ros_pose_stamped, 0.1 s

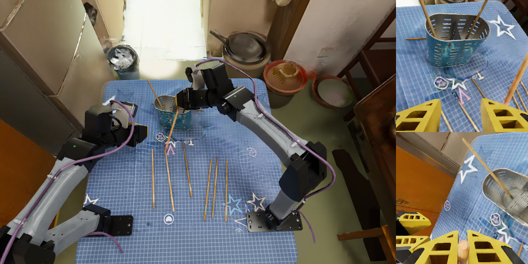R 358 27 278, 35 77 -54, 45 -64 -63, 3. L 287 159 222, 61 -51 -61, -43 -86 28, 33. Camera -110 -19 920, 47 -2 -88, -3 -100 1
right_pose: {position: {x: 0.3582, y: 0.0265, z: 0.2779}, orientation: {x: -0.866, y: -0.136, z: -0.263, w: 0.403}}
right_gripper: {position: 0.0029}
left_pose: {position: {x: 0.2870, y: 0.1593, z: 0.2224}, orientation: {x: 0.885, y: -0.149, z: 0.381, w: 0.223}}
left_gripper: {position: 0.0331}

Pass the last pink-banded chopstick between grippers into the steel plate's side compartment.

right_pose: {position: {x: 0.3882, y: 0.0074, z: 0.3111}, orientation: {x: -0.867, y: -0.128, z: -0.316, w: 0.363}}
right_gripper: {position: 0.0000}
left_pose: {position: {x: 0.2793, y: 0.2333, z: 0.2086}, orientation: {x: 0.935, y: -0.095, z: 0.332, w: 0.082}}
left_gripper: {position: 0.0335}
